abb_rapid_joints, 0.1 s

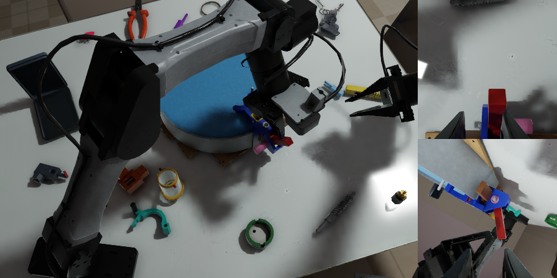R joints -5 123 85 -81 -61 24, 329 -182 117, -15 89 -43, -78 -37 -50, 26. L joints -43 129 117 -78 28 94, 269 -56 120, -32 -34 -88, -69 73 -3, 29. Camera -88 -1 737, 46 12 -88, 13 -99 -7
T_ROB_R: MoveAbsJ [-5.1,122.6,84.7,-81.1,-61.1,24.3], vmax, fine, tool0;
T_ROB_R: g_MoveTo 25.6;
T_ROB_L: MoveAbsJ [-42.9,129.4,116.9,-77.7,27.8,94.3], vmax, fine, tool0;
T_ROB_L: g_MoveTo 28.8;

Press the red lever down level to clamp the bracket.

T_ROB_R: g_MoveTo 26.5;
T_ROB_L: MoveAbsJ [-44.6,128.3,113.1,-75.7,27.4,92.5], vmax, fine, tool0;
T_ROB_L: g_MoveTo 29.6;
